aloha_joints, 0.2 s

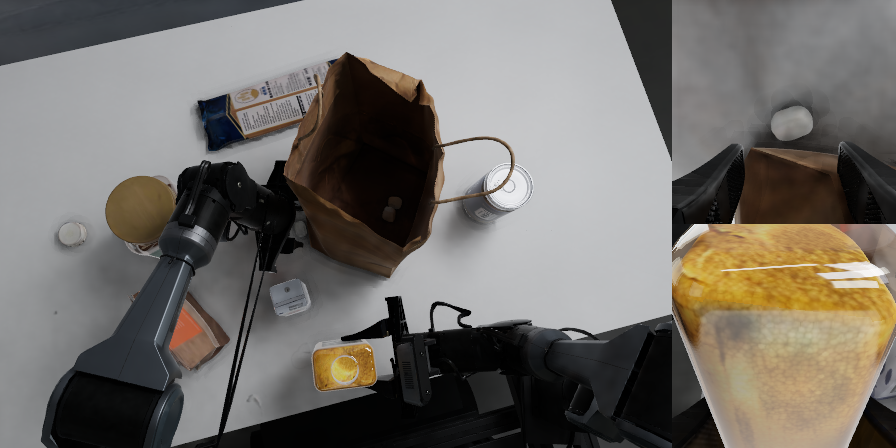R joints 63 105 -10 -36 -65 0, 119 -2 86, 12 91 -39, 99 -14 0, 52. L joints -31 122 -88 -25 61 -83, 336 34 47, -14 -35 -93, 93 -38 0, 52. Camera 204 15 791, 16 -6 -99, -25 -97 2
[-0.538, 2.134, -1.541, -0.444, 1.069, -1.447, 0.52, 1.097, 1.828, -0.175, -0.629, -1.141, 0.006, 0.53]

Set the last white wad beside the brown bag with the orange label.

[-0.535, 2.151, -1.525, -0.452, 1.039, -1.430, 0.51, 1.098, 1.832, -0.173, -0.626, -1.181, 0.001, 0.40]
